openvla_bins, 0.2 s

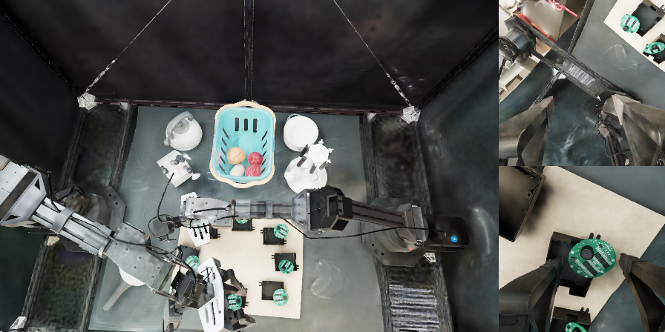R -151 180 921, -8 37 93, -34 -88 32, 55. L -5 291 619, 63 53 57, -24 -56 79, 57. Camera 959, 1 -34 -94

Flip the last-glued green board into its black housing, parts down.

128 128 128 128 128 128 211 128 128 128 128 128 128 232
